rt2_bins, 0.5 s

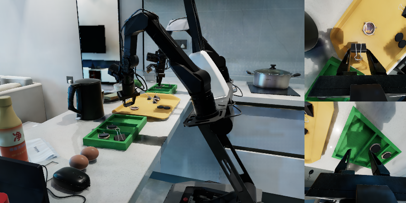R 386 -287 80, 15 -10 -98, 55 -82 17, 48. L 368 181 61, 22 -42 -88, -69 -70 16, 41. Camera -152 1132 389, 37 -89 -28, -92 -38 0

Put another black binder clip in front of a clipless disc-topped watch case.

0 112 164 127 135 102 59 121 107 173 128 129 116 135 177
